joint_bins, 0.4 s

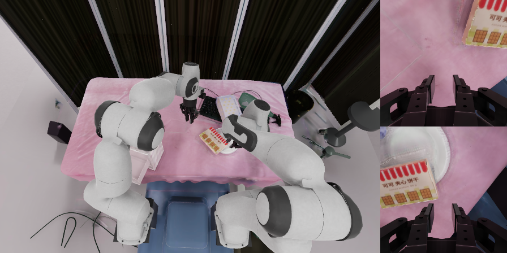R joints 10 -24 -13 -162 7 133 10, 330 -230 181, -8 19 -98, -88 -47 -2, 25. L joints -21 23 -4 -108 -8 110 -25, 478 -9 157, -37 -1 -93, -60 -76 25, 25. Camera -112 -8 1159, 48 -1 -88, 3 -100 2

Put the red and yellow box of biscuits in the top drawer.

139 143 113 121 141 143 89 76 116 148 125 145 142 132 123 75
